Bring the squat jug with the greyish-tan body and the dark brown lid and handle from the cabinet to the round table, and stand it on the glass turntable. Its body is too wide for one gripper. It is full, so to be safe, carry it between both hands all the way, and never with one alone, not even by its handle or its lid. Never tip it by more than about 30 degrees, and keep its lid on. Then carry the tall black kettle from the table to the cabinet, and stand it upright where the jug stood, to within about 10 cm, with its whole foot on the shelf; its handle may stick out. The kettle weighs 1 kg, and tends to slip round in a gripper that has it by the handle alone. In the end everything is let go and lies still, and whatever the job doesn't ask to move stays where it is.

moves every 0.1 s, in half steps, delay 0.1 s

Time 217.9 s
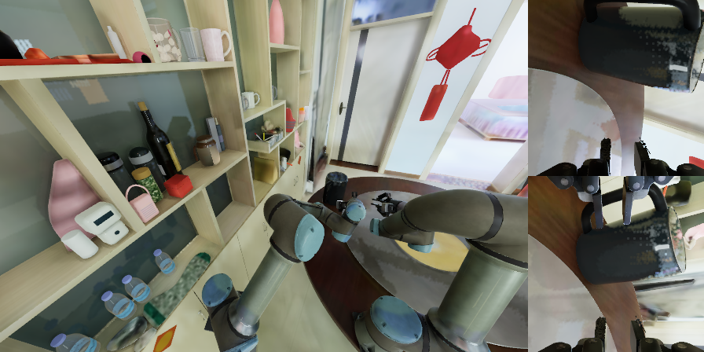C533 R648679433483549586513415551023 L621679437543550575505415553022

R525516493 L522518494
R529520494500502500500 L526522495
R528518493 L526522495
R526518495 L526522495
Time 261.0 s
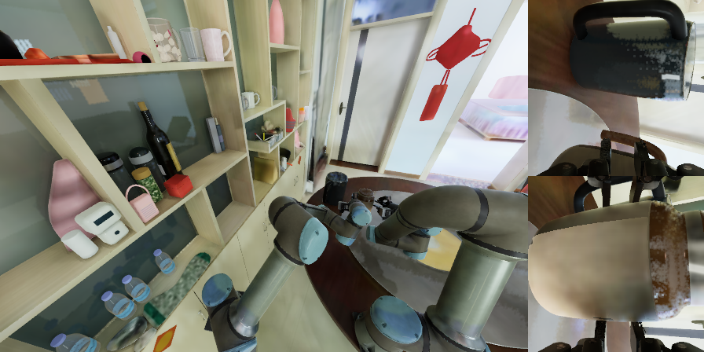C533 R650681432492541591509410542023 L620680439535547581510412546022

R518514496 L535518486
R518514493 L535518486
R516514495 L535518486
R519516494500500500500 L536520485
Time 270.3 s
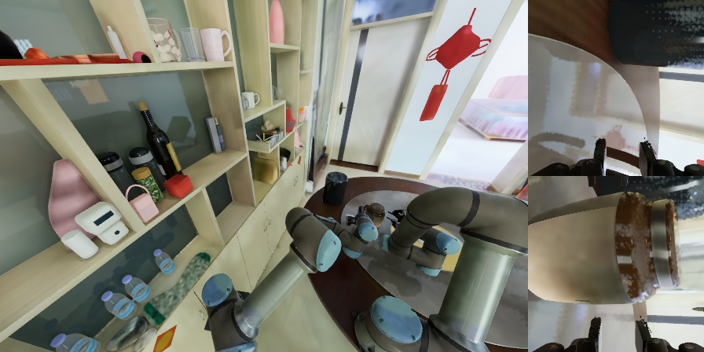C533 R672700425494539592509409540031 L633704436537545581511411544030

R508466493 L474488515
R508466493500502500500 L474486515500502500500
R505468494 L471488516
R504470495500504500500 L473488517
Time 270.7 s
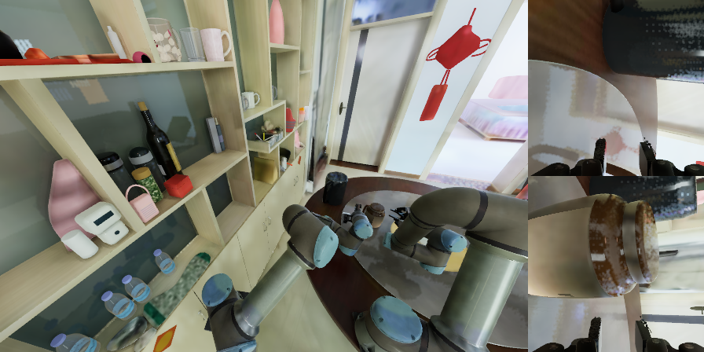C533 R673694424495539592509409540031 L628702439538545581511411544030

R504470495 L473488517
R504470495 L474488515500502500500
R500470497500504500500 L472488514
R500472497 L472488514
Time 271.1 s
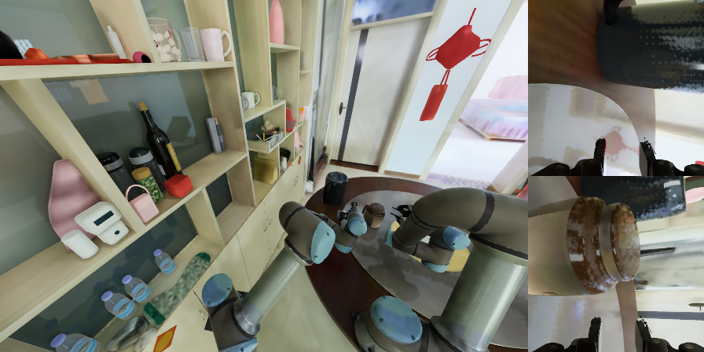C533 R674689423496539592510409540031 L624700442538545580512411544030

R498474499 L474488515500502500500
R498476499500504500500 L474488515
R496476499 L471488516
R496476499500506500500 L472488514499502502500
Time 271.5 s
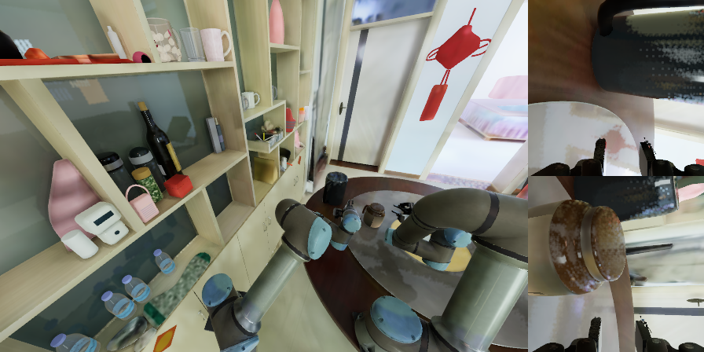C533 R673685423499540592511409540031 L619698444540546580513411545030

R494476501 L471490516
R493476502502504501500 L474490515499504502500
R492478504502504501500 L471490516
R490480503500506500500 L472488514
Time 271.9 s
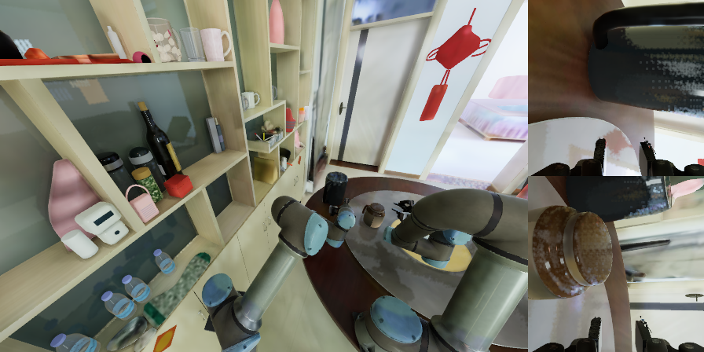C533 R672681423501539592512409539031 L614697447540547579514412545030

R489480504 L471488516500502500500
R489480504500506500500 L474490515
R489482504 L473490517500504500500
R488482506502506501500 L471490516499504502500
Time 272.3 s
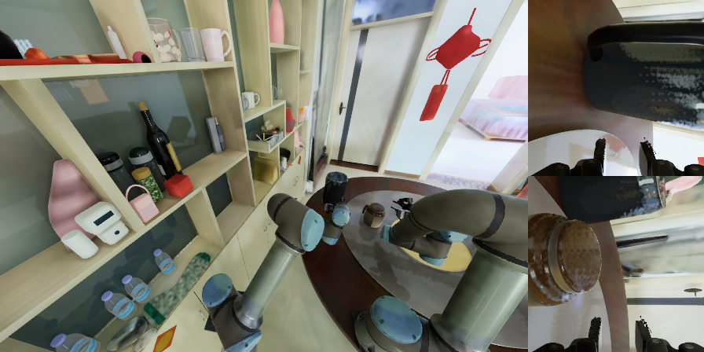C533 R670678424504540592514409539031 L609695450542547578515412545030

R488484506500506500500 L471488516
R486486509500506500500 L474490515499504502500
R484486508500506500500 L474492515
R484486508500506500500 L473490517500504500500
